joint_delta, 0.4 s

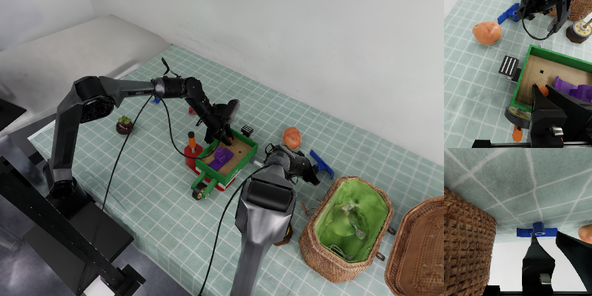R joints 19 124 -81 -65 30 -87, 524 -229 46, 65 -26 -71, 37 93 0, 41. L joints -22 120 -93 -37 49 72, 427 23 99, 17 -55 -82, -96 -28 -1, 16. Camera -67 -331 826, 49 38 -79, 61 -79 -1

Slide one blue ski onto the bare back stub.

R476554447493481493499 L500500500500500500491
